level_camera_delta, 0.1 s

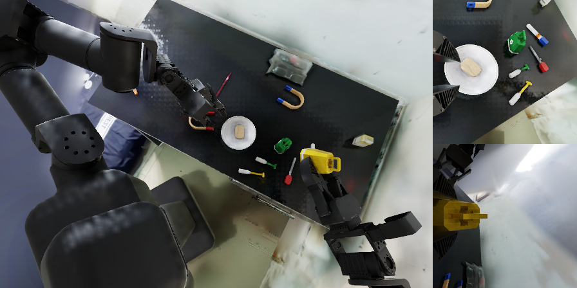R 229 524 75, -34 11 93, 83 50 25, 40. L 4 652 223, 54 81 -23, -72 30 -62, 30. Camera 808, 0 98 21, 100 0 0

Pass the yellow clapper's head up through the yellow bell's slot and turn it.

R500500500500500500460 L521487472483485500501
